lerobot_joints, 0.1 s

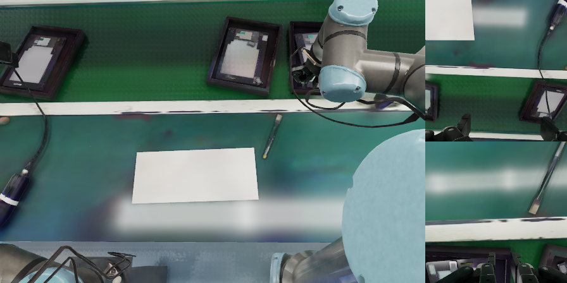R joints 81 -81 117 -137 -91 -7, 543 -268 122, 18 -5 -98, 5 100 -4, 24. L joints 73 -126 111 -102 -81 -16, 373 370 435, 47 1 -88, -1 100 1, 87. Camera 74 -14 779, 40 3 -91, 0 -100 -4
{"right_j1.pos": 80.7, "right_j2.pos": -80.6, "right_j3.pos": 117.5, "right_j4.pos": -137.2, "right_j5.pos": -91.4, "right_j6.pos": -6.8, "right_grip.pos": 27, "left_j1.pos": 72.7, "left_j2.pos": -125.7, "left_j3.pos": 111.2, "left_j4.pos": -102.0, "left_j5.pos": -81.4, "left_j6.pos": -15.6, "left_grip.pos": 100}

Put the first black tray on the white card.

{"right_j1.pos": 83.5, "right_j2.pos": -62.6, "right_j3.pos": 95.7, "right_j4.pos": -127.4, "right_j5.pos": -93.2, "right_j6.pos": -3.3, "right_grip.pos": 28, "left_j1.pos": 72.7, "left_j2.pos": -125.7, "left_j3.pos": 111.2, "left_j4.pos": -102.0, "left_j5.pos": -81.4, "left_j6.pos": -15.6, "left_grip.pos": 100}
